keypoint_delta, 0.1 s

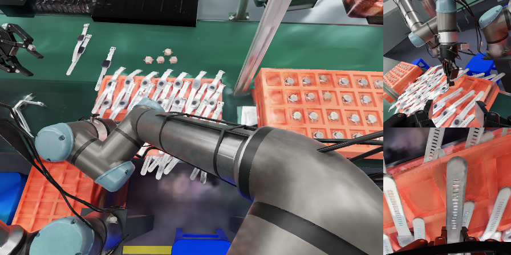R -243 641 282, 12 85 51, -93 -7 35, 20. L -486 476 412, 76 45 -46, -64 51 -57, 64. Camera 737, 0 92 39, 100 1 0

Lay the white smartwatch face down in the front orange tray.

R511502494499497501521503490 L500500500497502498503497503
